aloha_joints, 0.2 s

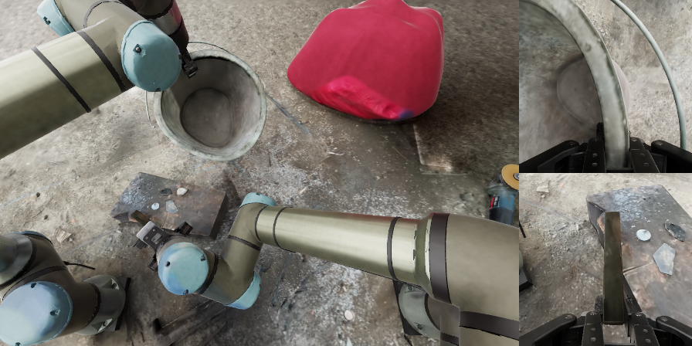R joints 159 -57 98 -164 -95 193, 163 264 112, 27 47 -84, 83 -56 -4, 24. L joints 48 -80 84 -107 -77 12, 588 202 337, 32 3 -95, 75 60 27, 18. Camera 70 -2 765, 43 1 -90, 1 -100 -1
[0.830, -1.400, 1.467, -1.867, -1.339, 0.217, 0.20, 2.780, -0.997, 1.717, -2.855, -1.653, 3.373, 0.27]

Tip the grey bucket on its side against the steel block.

[0.801, -1.510, 1.629, -2.016, -1.243, 0.374, 0.00, 2.780, -0.997, 1.717, -2.855, -1.653, 3.373, 0.00]
